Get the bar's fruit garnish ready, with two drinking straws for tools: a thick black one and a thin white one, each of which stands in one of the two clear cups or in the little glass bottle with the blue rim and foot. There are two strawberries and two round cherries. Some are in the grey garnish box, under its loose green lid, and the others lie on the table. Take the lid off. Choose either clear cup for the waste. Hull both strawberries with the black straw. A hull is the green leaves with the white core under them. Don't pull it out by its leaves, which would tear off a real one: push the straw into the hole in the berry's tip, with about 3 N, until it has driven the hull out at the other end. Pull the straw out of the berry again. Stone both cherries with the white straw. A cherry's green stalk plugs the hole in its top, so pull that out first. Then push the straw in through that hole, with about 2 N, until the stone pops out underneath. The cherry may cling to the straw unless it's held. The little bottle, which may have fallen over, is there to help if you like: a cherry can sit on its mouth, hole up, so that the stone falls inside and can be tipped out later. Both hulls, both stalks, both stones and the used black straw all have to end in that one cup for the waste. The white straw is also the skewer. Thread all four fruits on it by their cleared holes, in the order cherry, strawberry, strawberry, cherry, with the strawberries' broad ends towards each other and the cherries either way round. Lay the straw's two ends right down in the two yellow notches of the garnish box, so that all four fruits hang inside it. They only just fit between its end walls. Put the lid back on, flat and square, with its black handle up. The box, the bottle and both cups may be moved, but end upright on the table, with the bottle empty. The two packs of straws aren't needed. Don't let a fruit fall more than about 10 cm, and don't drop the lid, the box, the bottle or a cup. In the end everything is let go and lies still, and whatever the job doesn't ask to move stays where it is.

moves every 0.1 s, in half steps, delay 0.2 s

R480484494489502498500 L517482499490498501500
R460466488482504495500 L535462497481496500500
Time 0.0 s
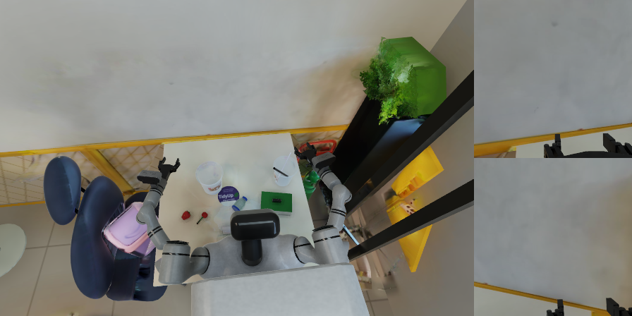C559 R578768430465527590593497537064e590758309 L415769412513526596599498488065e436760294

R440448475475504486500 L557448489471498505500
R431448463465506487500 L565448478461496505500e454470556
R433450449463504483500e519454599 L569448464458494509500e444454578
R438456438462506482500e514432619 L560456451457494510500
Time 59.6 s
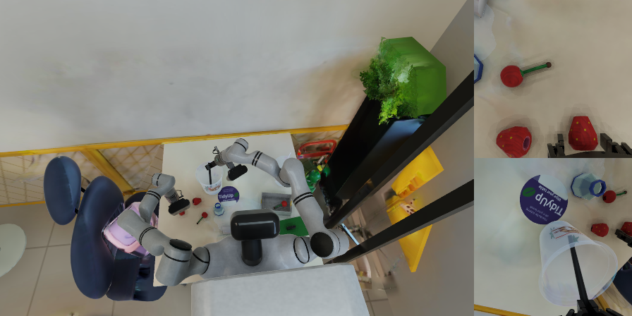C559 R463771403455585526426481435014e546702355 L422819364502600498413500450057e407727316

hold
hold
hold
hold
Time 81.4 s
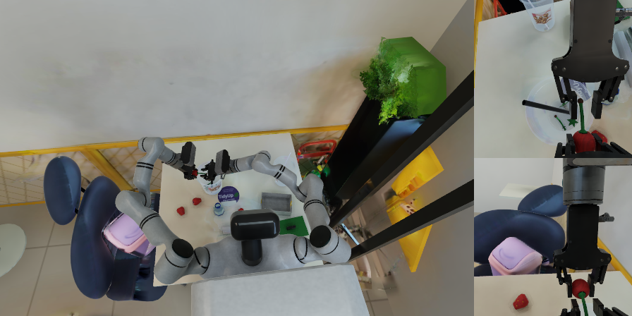C559 R456763389420558513506485599026e566729352 L448768391534593512494515401031e412707331

R494512506
R492512505
R492512505
R497508505
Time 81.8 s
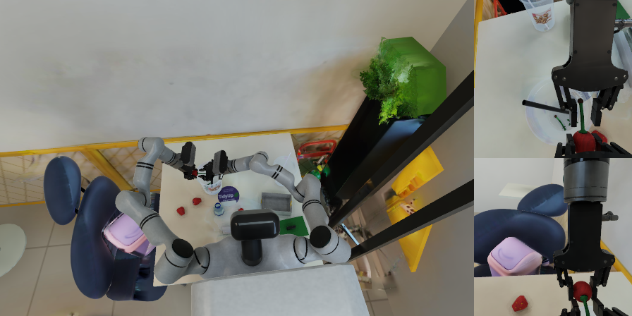C559 R454764389420558514506485599026e564729352 L448768391534593512494515401031e412707331

R501506506
R502506504499502497474
R502506504499502497474
R503504502501500498486
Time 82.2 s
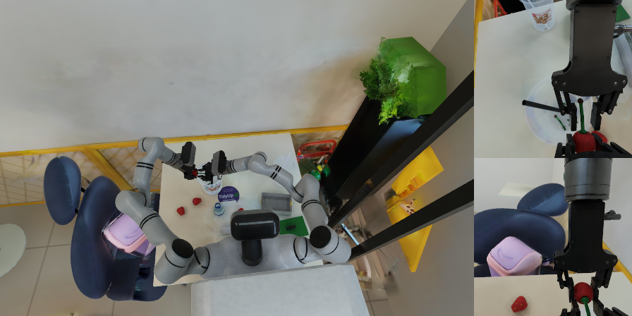C559 R453765390420558514506485599014e563729352 L448768391534593512494515401031e412707331

R502502501
R502504501
R503504502
hold
hold
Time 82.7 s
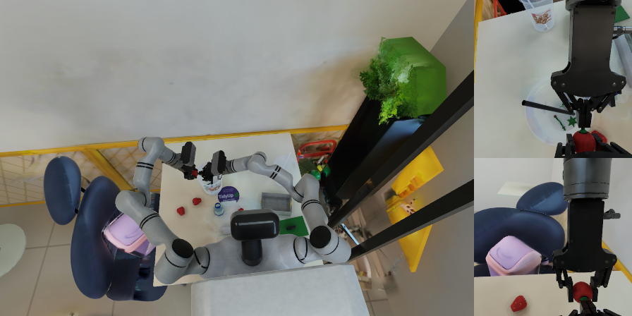C559 R453765390420558514506484599004e563729352 L448768391534593512494515401031e412707331

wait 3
R512500500
R523496498
R528494497
R527492499
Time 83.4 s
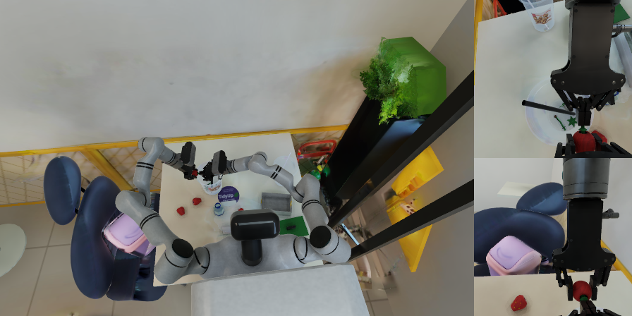C559 R455765390420559514506485599004e564729352 L448768391534593512494515401031e412707331

R520514506495502497497
R511534512490502493497
R507544522489506495497
R500538522490510501497
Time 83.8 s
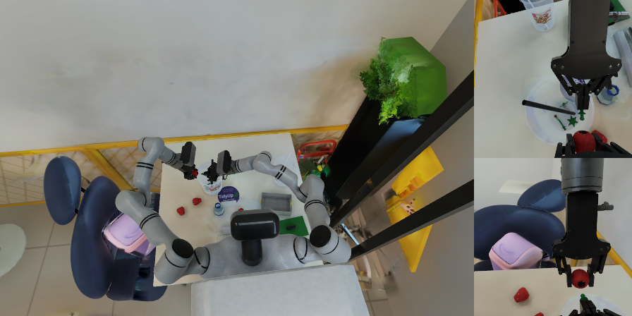C559 R460769391422562512506488599004e567730352 L448768391534593512494515401031e412707331

R501534520492510502497
R502528516494508501497
R501518513496506499497
R498514513497506501497
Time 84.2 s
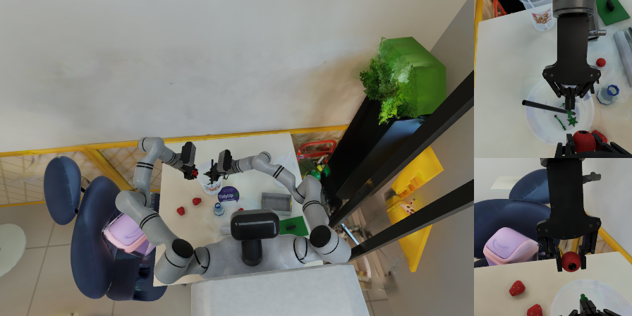C559 R460776395423562514512493599004e565731351 L448768391534593512494515401031e412707331

R498510513498506503497
R500512512498506503497
R501512513497508501497
R498510513499506502497
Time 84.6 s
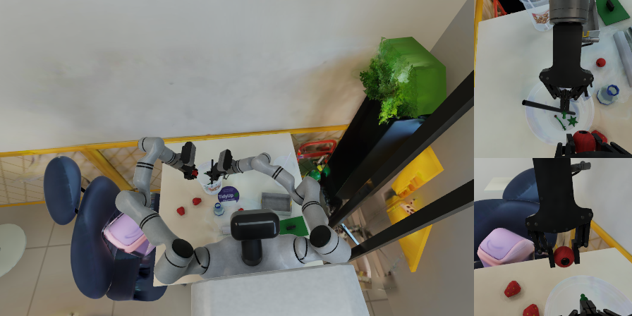C559 R460778397423562515516495599004e564732350 L448768391534593512494515401031e412707331

R498512513499506502497
R500508507e504494505
R499502504e506492506
R502496508
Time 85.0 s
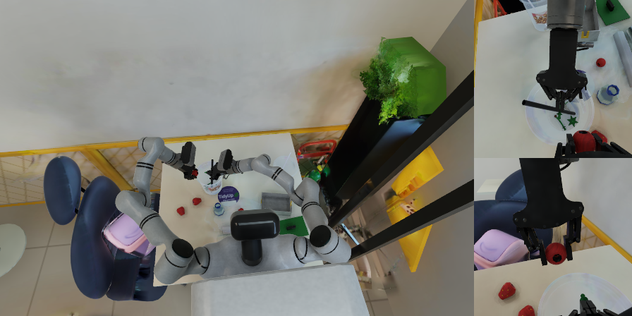C559 R460781398423561517519496598004e564733350 L448768391534593512494515401031e412707331

R501498506500502500523
R501498506500502500523
R501498506502500501517
R501498506
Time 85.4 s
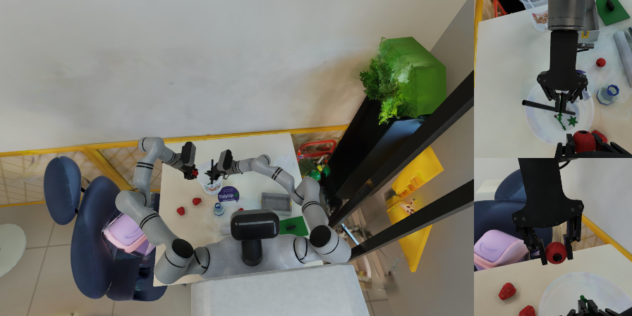C559 R460780398423561517520497598023e564732350 L448768391534593512494515401031e412707331

R502498504
R502500504
R499498504
R499498504
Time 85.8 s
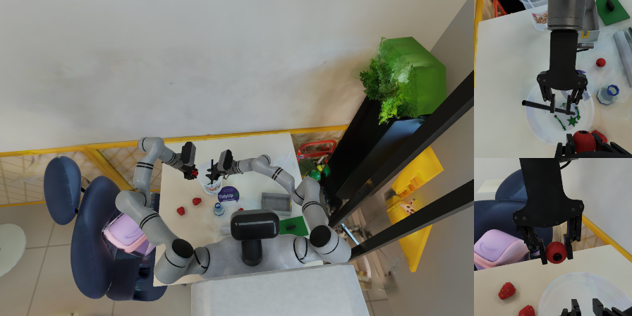C559 R460780399423561517519496598025e565732350 L448768391534593512494515401031e412707331

R499498504
R499498504
R499498504
R501498503
R501498503
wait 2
R514486500
R529476495
R550470497516496482500
R563472498533492464500
R579468511543488456500
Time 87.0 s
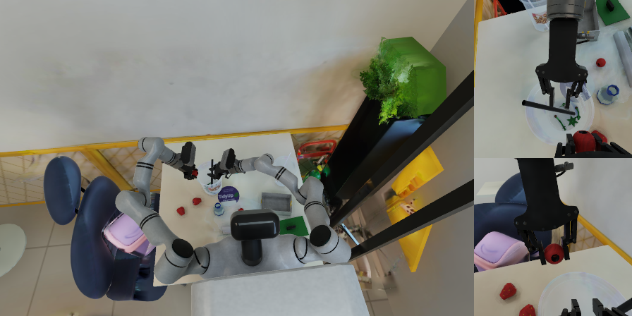C559 R466777398426564519519493598025e569730352 L448768391534593512494515401031e412707331

R596474517543486452500
R609476523539486451500
R612478525533484452500
R617480529529484452500
